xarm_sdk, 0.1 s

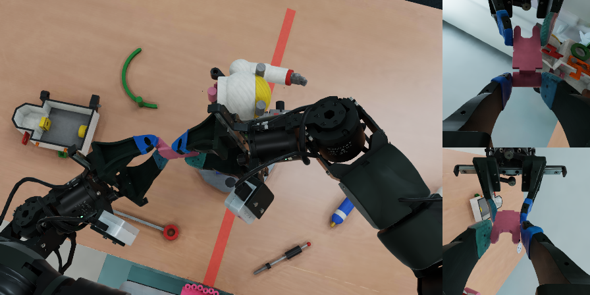R 230 59 318, -26 87 -41, 8 44 89, 25. L 229 103 295, 69 -67 27, -9 -45 -89, 25. Camera 60 -38 912, 30 9 -95, 28 -96 0
right.set_servo_cartesian([230.3, 58.5, 317.5, 114.7, -10.9, -168.4])
right.set_gripper_position(226)
left.set_servo_cartesian([229.2, 102.6, 295.1, -73.0, -21.7, -140.4])
left.set_gripper_position(222)

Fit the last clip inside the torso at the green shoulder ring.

right.set_servo_cartesian([230.5, 58.3, 317.7, 114.7, -10.9, -168.3])
right.set_gripper_position(347)
left.set_servo_cartesian([229.5, 102.4, 295.4, -73.0, -21.7, -140.4])
left.set_gripper_position(0)
